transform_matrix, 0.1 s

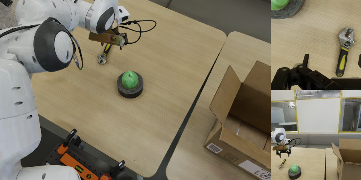R 652 249 131, 1 1 -100, -32 95 1, 89. Camera 86 -244 1089, 39 25 -88, 54 -84 0
matrix: -0.948 -0.318 0.007 0.652 -0.318 0.948 0.008 0.249 -0.009 0.006 -1.000 0.131; gripper: 0.089

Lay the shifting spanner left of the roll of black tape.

matrix: -0.970 -0.245 -0.003 0.680 -0.245 0.970 -0.005 0.311 0.005 -0.004 -1.000 0.119; gripper: 0.088
